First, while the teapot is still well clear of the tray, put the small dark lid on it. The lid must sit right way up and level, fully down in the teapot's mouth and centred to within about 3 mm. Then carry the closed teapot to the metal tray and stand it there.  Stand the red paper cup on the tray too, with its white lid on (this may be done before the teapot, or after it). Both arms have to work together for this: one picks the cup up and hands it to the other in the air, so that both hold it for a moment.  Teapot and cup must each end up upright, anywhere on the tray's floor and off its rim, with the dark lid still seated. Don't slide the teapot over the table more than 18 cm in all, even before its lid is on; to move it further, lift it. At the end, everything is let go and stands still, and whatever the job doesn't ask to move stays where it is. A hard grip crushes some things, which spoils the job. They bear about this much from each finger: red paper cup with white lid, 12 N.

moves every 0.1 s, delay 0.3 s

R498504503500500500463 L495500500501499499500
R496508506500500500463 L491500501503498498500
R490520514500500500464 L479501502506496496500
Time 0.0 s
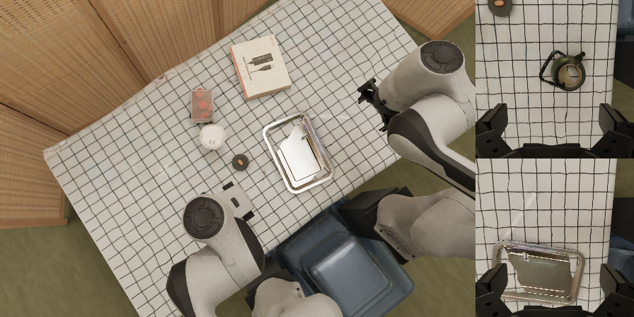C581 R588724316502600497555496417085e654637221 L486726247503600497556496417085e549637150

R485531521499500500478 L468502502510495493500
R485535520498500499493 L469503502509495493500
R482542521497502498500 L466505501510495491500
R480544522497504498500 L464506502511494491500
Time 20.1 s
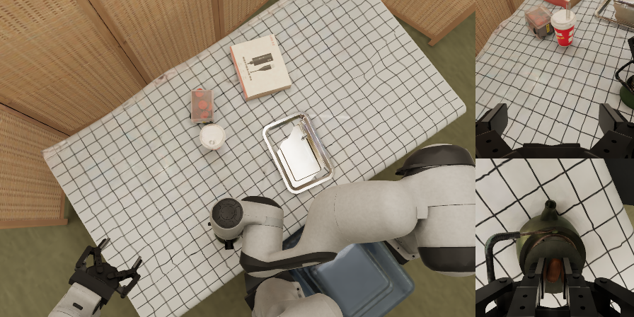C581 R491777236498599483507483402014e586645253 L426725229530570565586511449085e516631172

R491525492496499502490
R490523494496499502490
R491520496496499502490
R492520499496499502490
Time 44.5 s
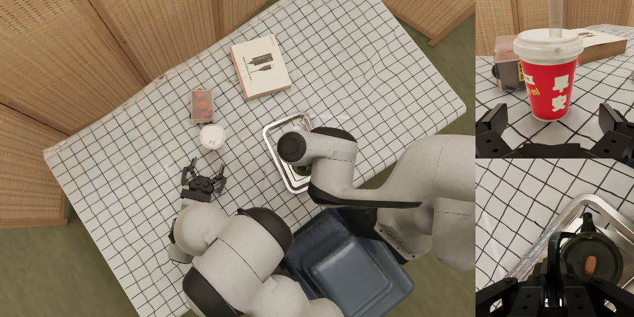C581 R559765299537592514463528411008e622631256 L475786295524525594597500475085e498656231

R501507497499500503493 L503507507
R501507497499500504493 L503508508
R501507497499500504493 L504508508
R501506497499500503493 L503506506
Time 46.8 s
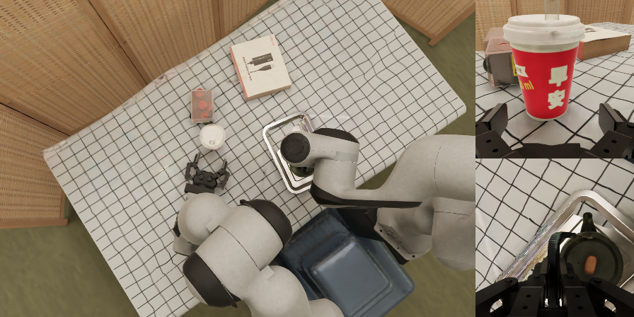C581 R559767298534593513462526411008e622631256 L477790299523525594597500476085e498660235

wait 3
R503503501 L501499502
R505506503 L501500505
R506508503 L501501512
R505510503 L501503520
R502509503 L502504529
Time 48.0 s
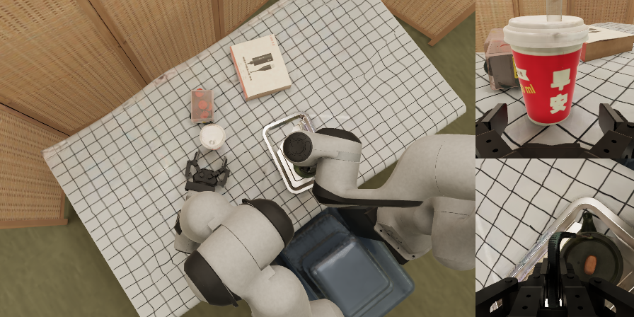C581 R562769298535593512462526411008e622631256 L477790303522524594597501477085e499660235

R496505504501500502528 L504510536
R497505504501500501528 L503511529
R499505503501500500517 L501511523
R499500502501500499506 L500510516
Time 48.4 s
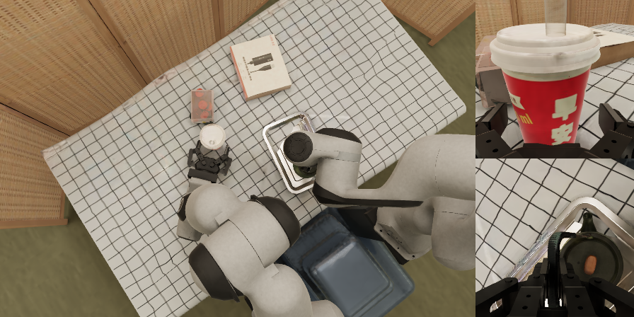C581 R561769298534593512462526411018e622631256 L479789313522524594597501477085e501661237

R497496500 L498509511
R494482498 L498509509
R492472497 L498508508
R492468497 L498508508
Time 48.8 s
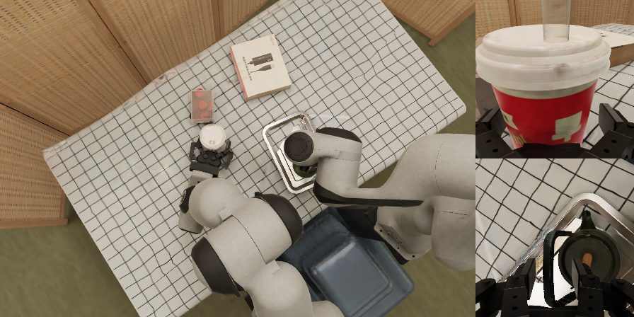C581 R560769299533593513462526411035e622631256 L480790317523525594597501476085e502662238

R492464495 L498508508
R494465493 L499507508
R496469492 L499506506
R497473492 L500504504
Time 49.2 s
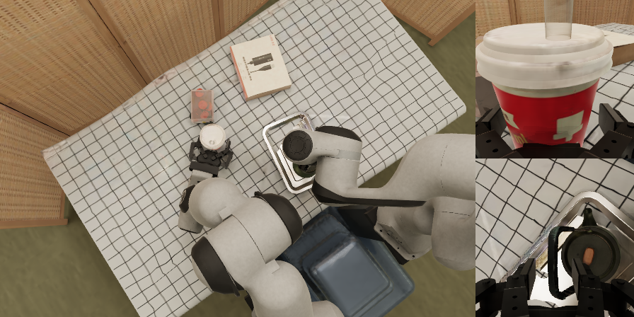C581 R559764300533593514462527411035e624630256 L480790317523525594597500477085e502663239

R497477492
R497480491
R498484491 L499497499
R498485491 L499497498
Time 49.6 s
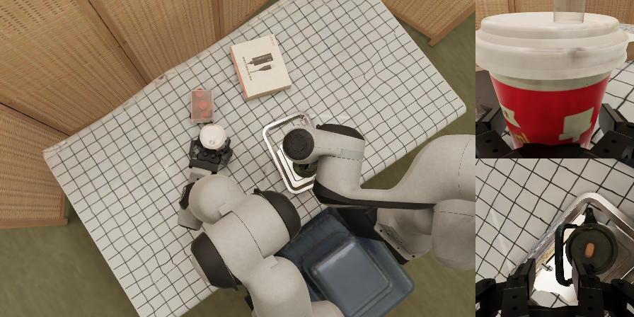C581 R558757300533593515462528412035e629630255 L480793319523525594597499476085e502665240

R498484491 L499497498
R498483491 L499497498
R498483490 L499497498
R498486490 L499497498
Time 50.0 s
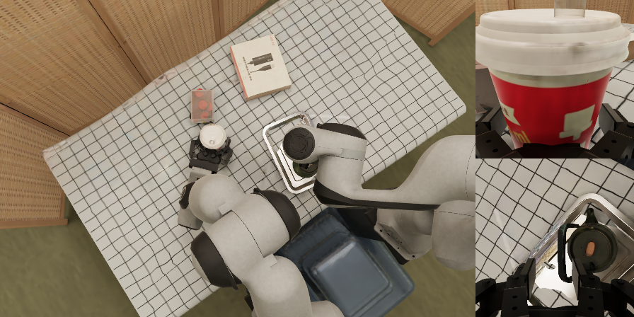C581 R558755300533593515462528412035e630630254 L480793319523525594597499476085e502665240

R498488490497501499500e504499493 L500497499
R499490490497501499500e502500494 L500497499
R499491490497501499500 L501497499
R499492490496501499500 L501497499
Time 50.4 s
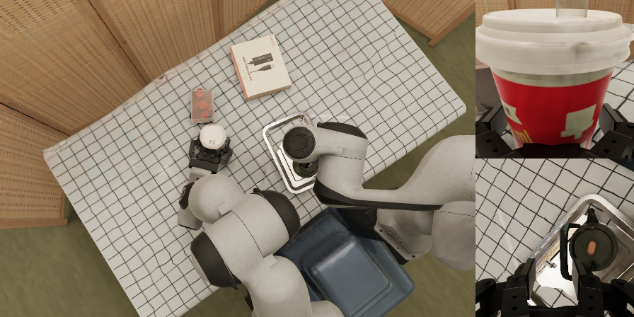C581 R557753300533593516463528412035e631630254 L479793319523525594597499476085e502665240

R499493491497501499500 L501497499
R499495494 L501497499
R500497497 L502498499
L502499498
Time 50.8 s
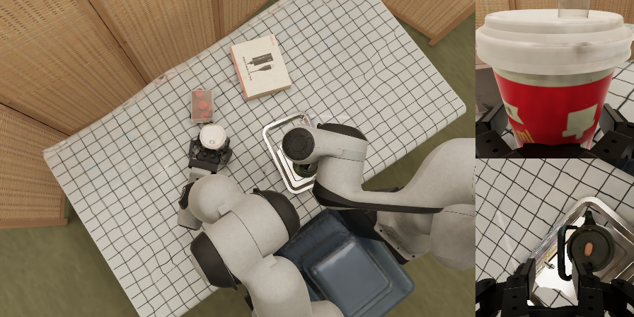C581 R557751298534593514463527411035e631630253 L479793319523525594597499476085e502665240

L502499498
L502500498
L502500498
L501500499
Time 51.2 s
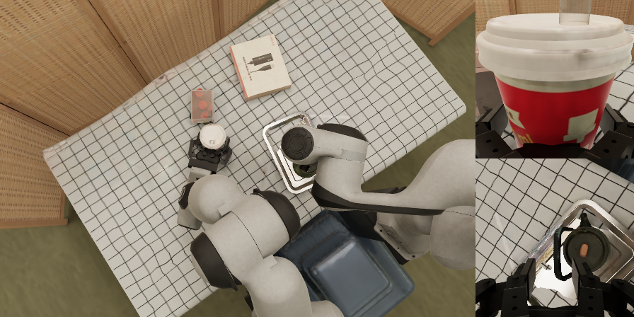C581 R557750298534593513462527411035e632630252 L479792319523524594597499476085e502664240

hold
hold
hold
hold
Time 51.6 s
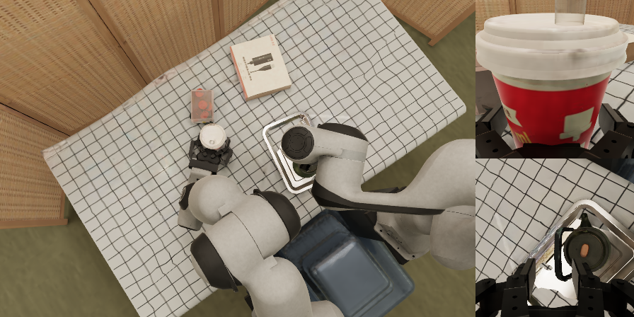C581 R557750298534593513462527411035e632630252 L479792319523525594597499477085e502664240

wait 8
R496501500499499501540
R492501500499499503540
R483499500497496507540
R474498500496493511537
R467496502494489516526
R464495504493487520515
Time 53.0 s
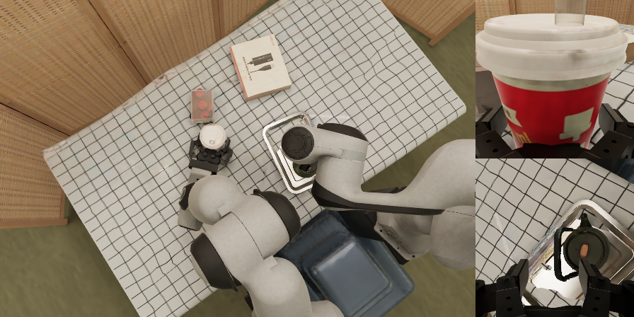C581 R556750298533593513463525411059e632630252 L479792319523525594597499477085e502664240

R465493506493485522500
R467492506493485523500
R469491504492485523500
R470490503492485523500
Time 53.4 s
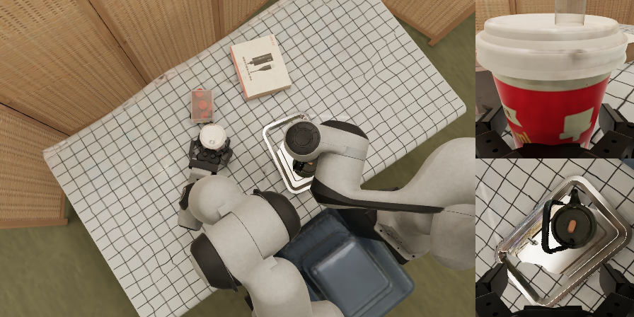C581 R546750299516598510471514405084e632630253 L479792319523525594597499477085e502664240

R470490503492484524500
R470490504493484524500
R470490505493484524500
R470490505493485523500
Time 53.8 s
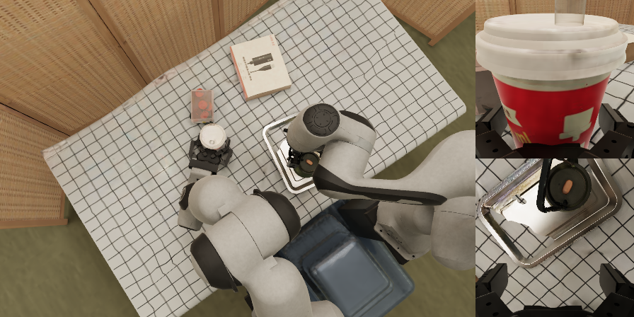C581 R536748301493600502484501401084e634630255 L479792319523525594597499476085e502664240

R469491507494485523500
R468492509494485522500
R468495513495485522500 L500500501500500500476
R466497518495485521500 L500500501500500500476
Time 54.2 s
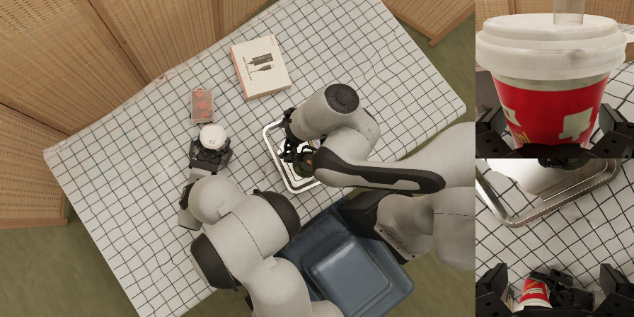C581 R527745302467594488504489401084e635630258 L479792319523525594597499476085e502664240

R467501526497485520500 L500500501500500500476
R469506530497485519500 L500500501500500500490
R475511533497485518500 L500495500
R481516535497485518500 L501490499
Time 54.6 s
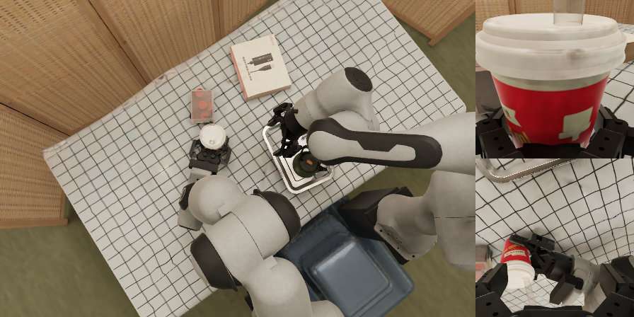C581 R521743304450583475520484403084e632631261 L479792319523525594597499476061e502664240

R490521536497485517500 L506481493
R497524535497485517500 L511472487500502500500
R504527534497485517500 L524471477500506500500
R507527531497486516500 L533472470500509499500
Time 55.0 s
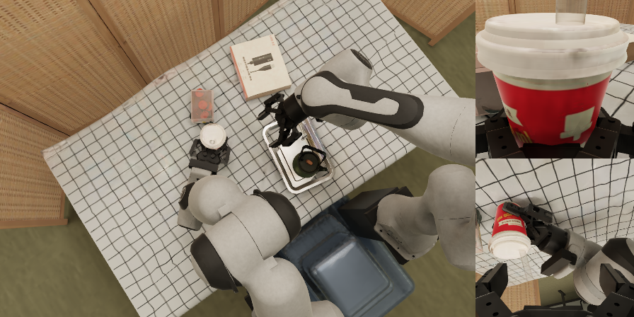C581 R516744309437567461539484409084e619633263 L479791319523525594597500476061e502663239

R505524526498489511500e447527522 L529478471500507499500
R505524522498489511500e453530527 L534483475501510499500
R504521519497488512500 L540487480501513499500
R503517516497489512500 L538490485502513499500
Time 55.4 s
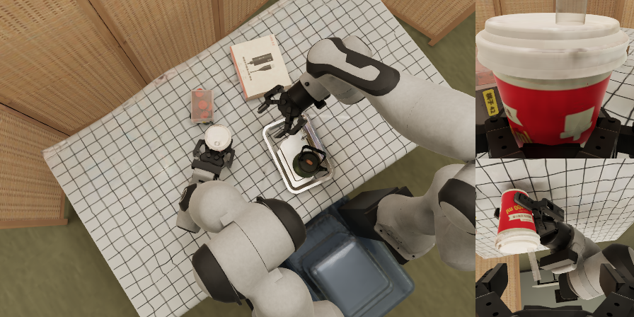C581 R520749316431552449553488416084e604638267 L486785314531526592595500468061e503658235

R507521519497490511500 L541489495502514499500
R509525519497489511500 L546487502502515499500
R508524517497490510500 L545486506501514499500
R508527517497491509500 L546484513501515499500
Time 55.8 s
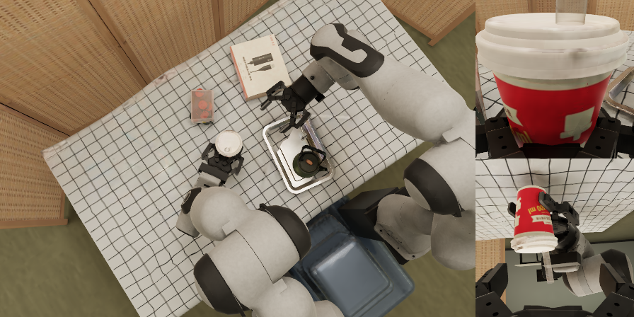C581 R523753320430539440563494423084e594646276 L497782310545526586589500454061e505654232

R507528516498492507500 L543485516501514499500
R505527514498493505500 L538487518500513498500
R502521511499495503500 L527491514498509498500
R500517509499496501500 L522494513497507498500
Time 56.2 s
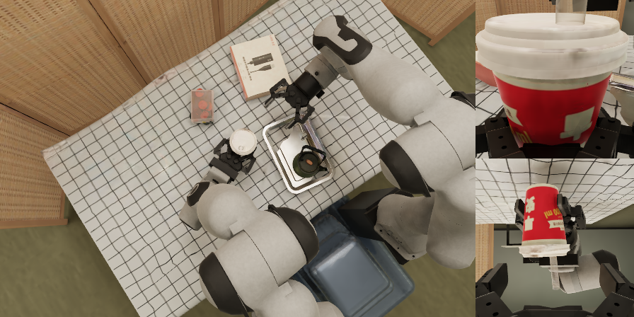C581 R527757323431530434569498427084e589652283 L509779312556524579581502442061e508653232

R499513507500497500500 L518495512497505498500
R499511506 L518494511497504497500
R499510506 L517495511497504497500
R500509506 L516495509497503497500
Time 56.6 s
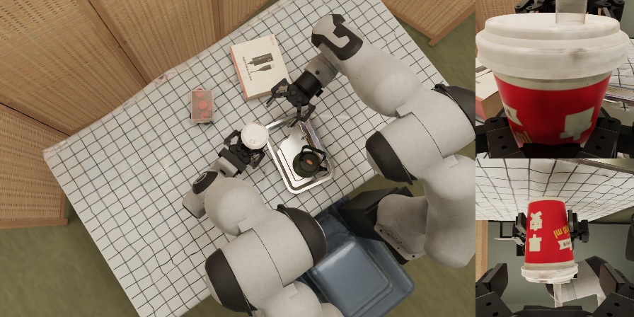C581 R528762324432528432571500430084e586658288 L517776316563524574575504434061e510652233

R500509506 L514496508497503497500
R500509506 L510497506497502497500
R500508505 L509497505496501497500
R499508505 L509498506496501497500
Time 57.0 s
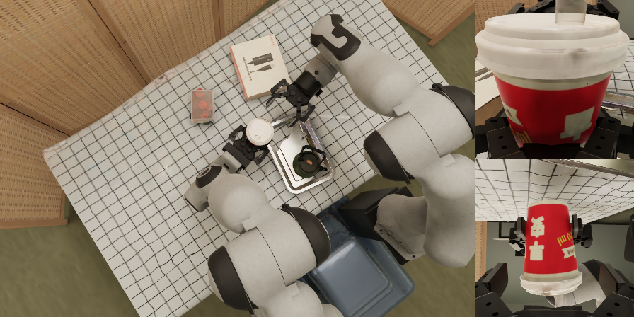C581 R528763325433528432571500430084e585659288 L520775319565524572573504432061e511652233

R499507505 L511497506496501497500
R499507505 L511497506497501497500
R499507505 L509498504497500497500
R500506504 L506498503497500497500
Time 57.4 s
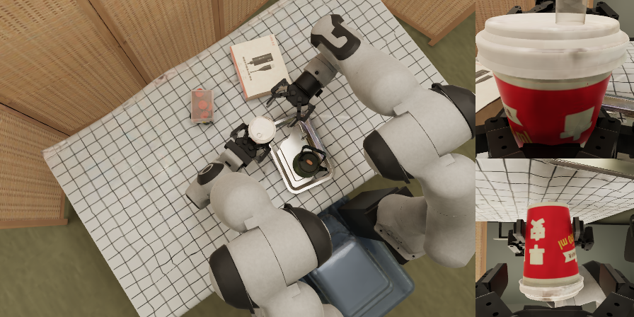C581 R528763325433528431571500430084e585660289 L522775320566524571572504431061e512652233

R500504502 L504499502497499497500
L504499502497499497500
L504499502497499497500
R500497500 L504499502497499498500
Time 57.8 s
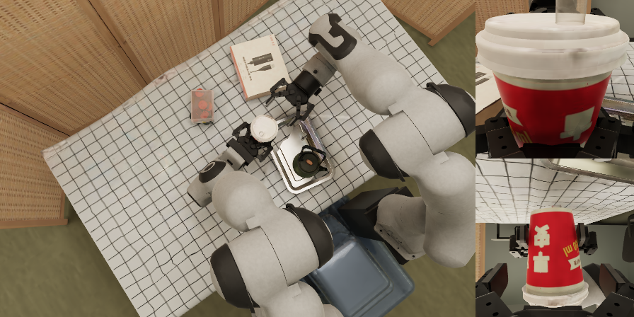C581 R528765326434528430572499431084e584661290 L523775320567524571572503431061e513652233

R500496499 L502499502
R500497499 L500499502
R500497499 L498499501
R500497499 L497499501
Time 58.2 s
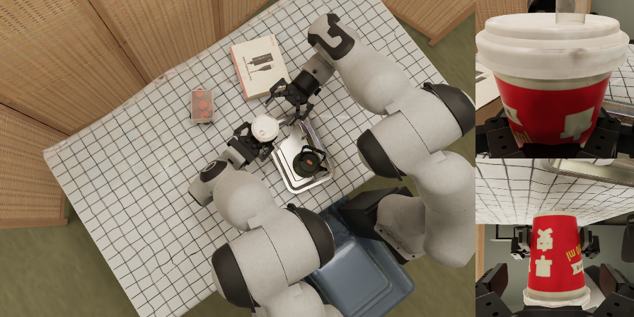C581 R528766326434528430573499431084e583662290 L524775320567524570572500430061e513652233

R500497499 L498500500
R500497499
R500497499
R500497499
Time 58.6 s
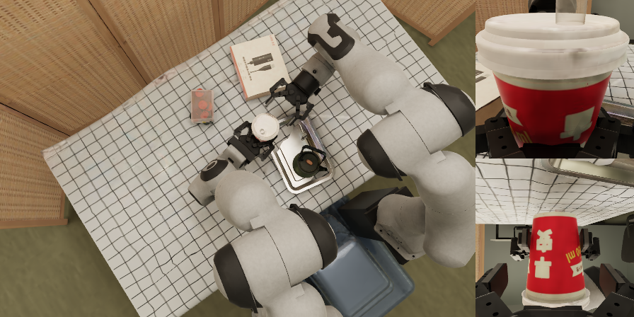C581 R528766326434528430572499431084e583662290 L524774321567525570572500431061e514652233

R501497499
R501498499
R501499499
R502500499
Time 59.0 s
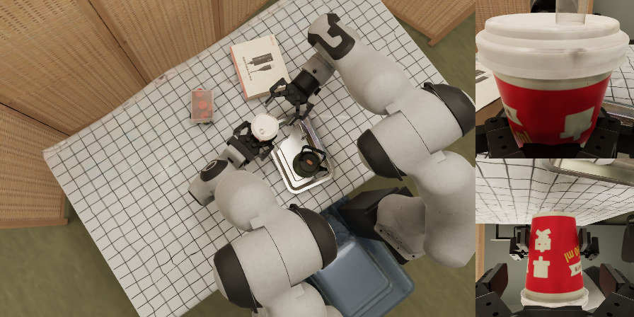C581 R528765326434528430572500431084e584662290 L523774321567525570573500431061e514652233

R502500498
R502500498
R502500498
hold
hold
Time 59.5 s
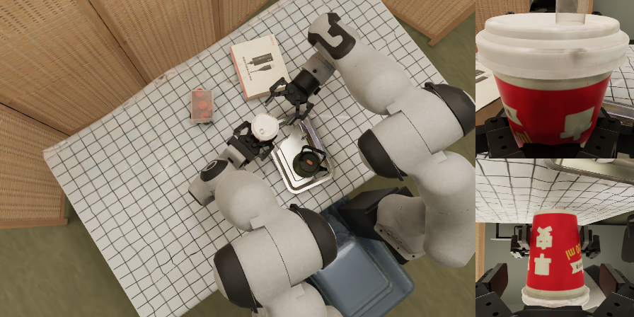C581 R528765326434528430572500431084e584662290 L524774321567525570573500431061e514652233

hold
hold
hold
hold
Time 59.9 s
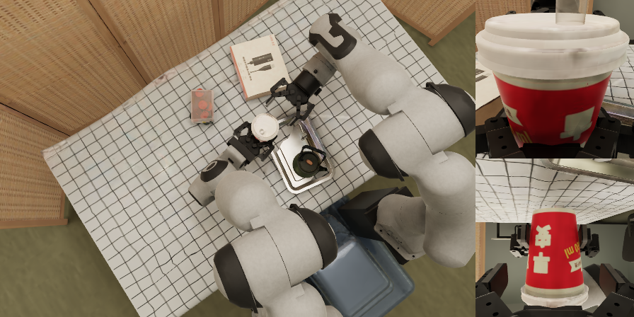C581 R528765326433527431572500431084e584661289 L524774321567525570573500431061e514652233

hold
R498502498
R496502496
R490502490
R485502484
R480502480
R478501479
R478500481
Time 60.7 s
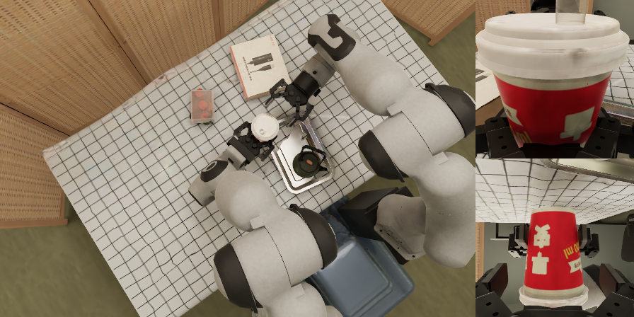C581 R527765324434528430573499432084e583661288 L524774321567525570573500431061e514652233

R484500488
R487499492
R489499494
R489499495
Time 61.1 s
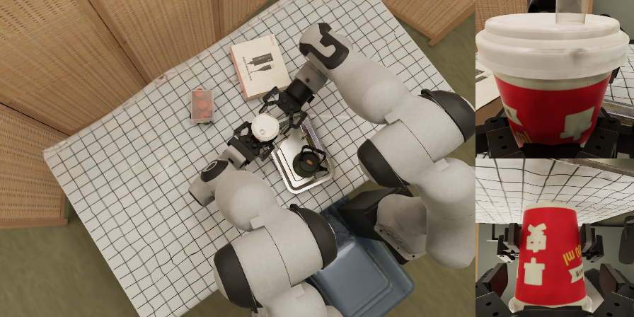C581 R522765317435529429574500433084e582660285 L524774321567525570573500431061e514652233

R488499494
R488499494
R490499496
R490499496
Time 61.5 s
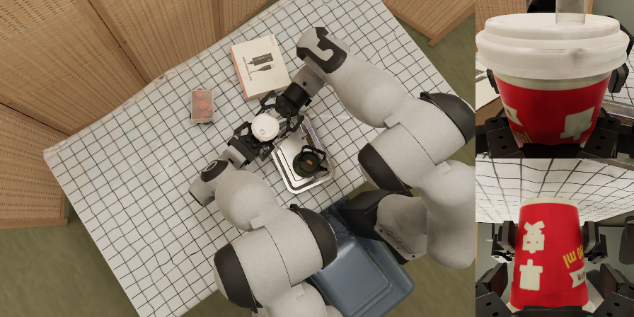C581 R520765315435528429574500432084e582659283 L524774321567525570573500431061e514652233

R490499496
R491499497
R492499499
R493499500
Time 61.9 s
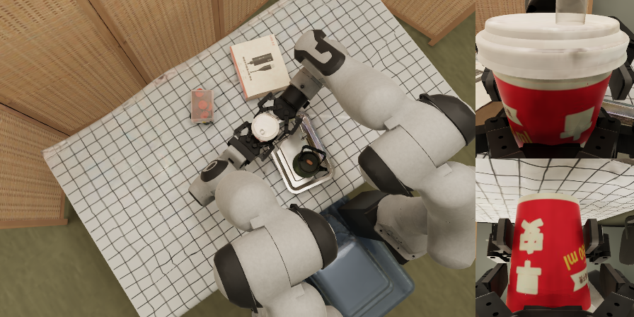C581 R518765314435529429574500432084e582658282 L524774321567525570573500431061e514652233

R494499501
R494500502
R494500501
R495500501
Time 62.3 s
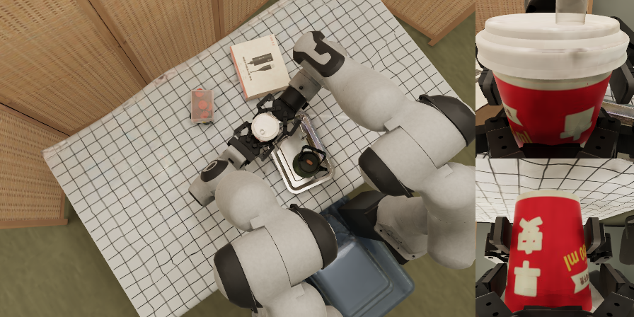C581 R518765313435529430574500432084e582658282 L524774321567525570573500431061e514652233

R497499501
hold
hold
hold
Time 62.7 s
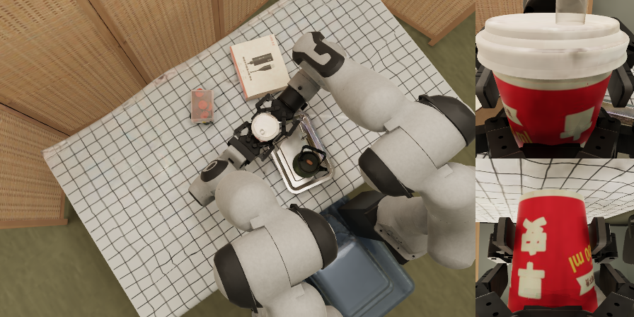C581 R516765313434528430573499431084e582658282 L524774321567525570573500431061e514652233

hold
hold
hold
hold
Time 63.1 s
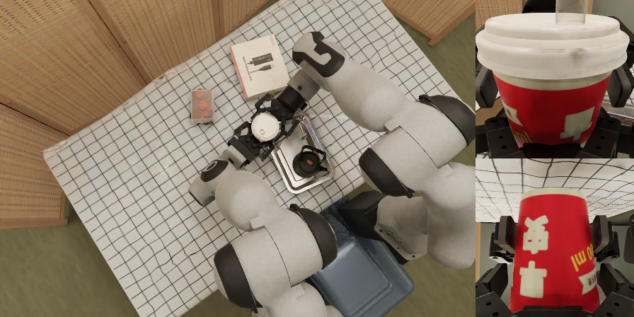C581 R516765313434528431572499431084e582658282 L524774321567525570573500431061e514652233

hold
R500500499500499501486
R500500499500499501486
R500500499500499501486
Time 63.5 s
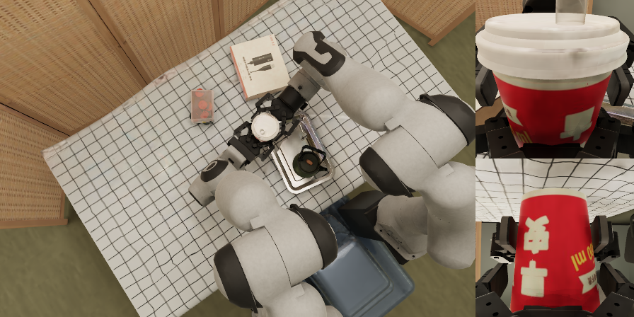C581 R516765314434528431572499431084e582658282 L524774321567525570573500431061e514652233

hold
hold
hold
R501498500
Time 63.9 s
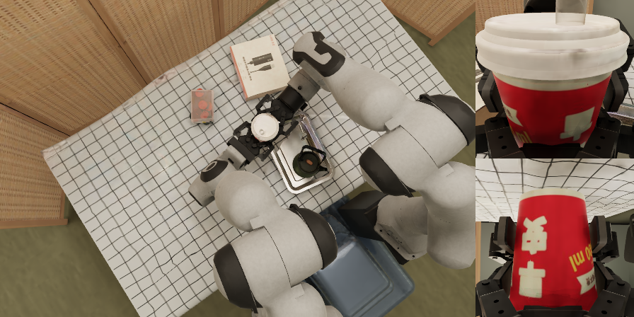C581 R516765313434528431572499431070e582658282 L524774321566524571573500431061e514652233

R501496500
R501494500
R501493500
R501493500
R501494500
R502495500 L501502499
R502495500 L501502499
R502495500 L501502499
R502495500 L501502499
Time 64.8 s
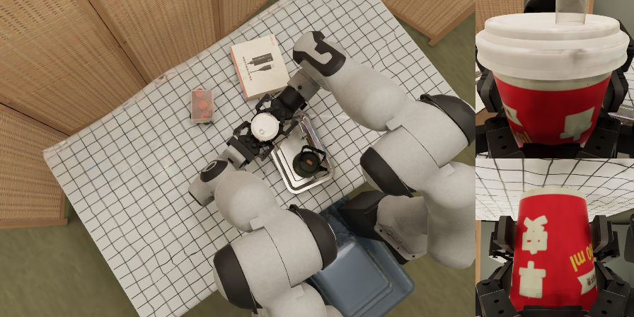C581 R516764313433527431572500431070e582657282 L523774321566524571573500432061e514652233

R502495500 L501502499
R502496500 L501502499
R502496500 L501502499
R502498499 L501502499
R502500499 L500502499
R502501499 L500502499
R502501499 L500502500
L499502500
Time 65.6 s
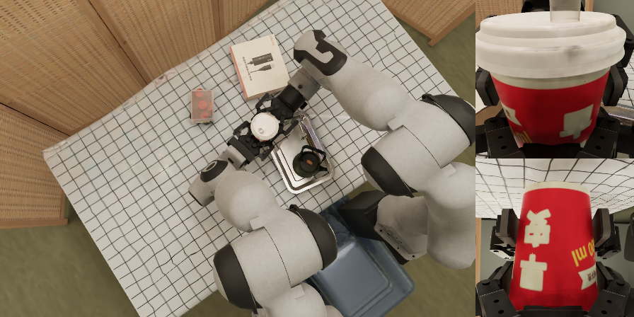C581 R516763314433527430572500431070e583657282 L524774321567524571573500431061e514652233

L499502500
L499502500
L499502500500501500524
L498502500500501500524
L498502500500501500524
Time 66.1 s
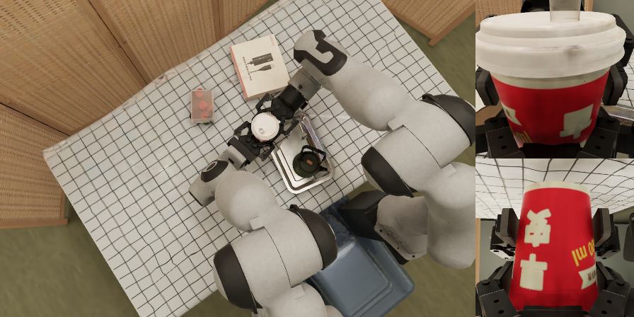C581 R516763313434527430572500431070e583657282 L524774321567524571573500431061e514652233

L498501501500500500513
R500503498 L498501502
R499503497 L498501502
R499503498 L498501502
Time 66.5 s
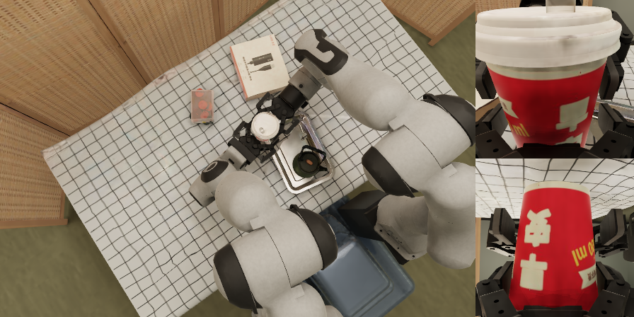C581 R517762314434527430572500431070e583657282 L524774320567524570573500431085e514652233

R499503498 L498500502
R500503499 L498500502
R500503500 L498500502
R500503500 L499500502
R500502501 L500500502
R499502501 L500500502
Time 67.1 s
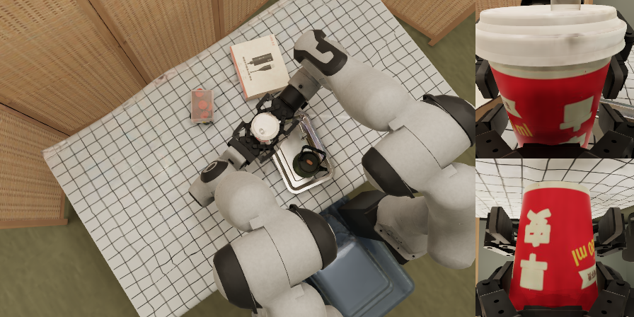C581 R517763313434527430573500431070e583657282 L524774320567524571573500431085e514652233

R499502501 L497500499
R499502501 L495500496
R503502505 L488500488
R507502509 L482499480
R520501516500502499500 L474498471
R532501522500504499500 L471497464
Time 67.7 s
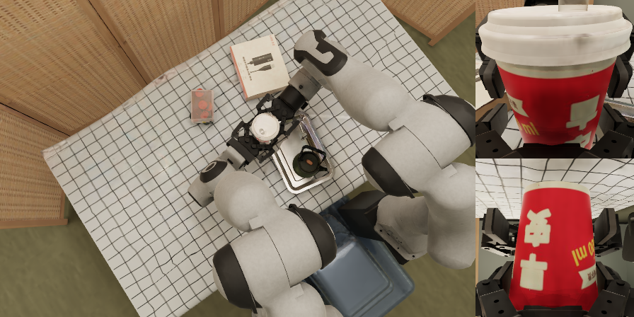C581 R517763313434527430573500431070e583657282 L522775320566525570573500431085e513652233

R529500520500504500500 L479497470
R536500514500506501500 L484496472
R540500506500506502500 L489495475
R539500500500506502500 L493495478
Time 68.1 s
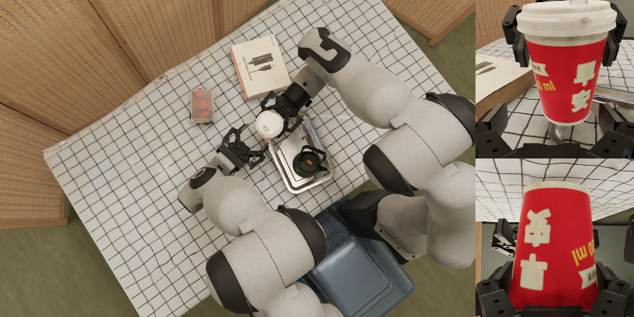C581 R522764318433529432571498429070e584657283 L513775313566526570573500431085e509652232

R539505493500507503500 L495494481
R535509490500508504500 L497494484
R528508489500507504500 L499493487
R519512492500506503500e510497507 L502493490
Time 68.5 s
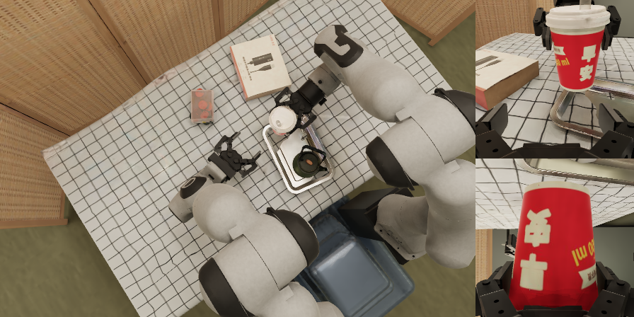C581 R533767320429530436566497425070e586656285 L508776308566525570573500431085e507652230

R510512496501505503500e506500508 L504493492
R504513500502504503500 L505493493
R501513502502504503500 L505493493
R499512503502504503500 L504494494
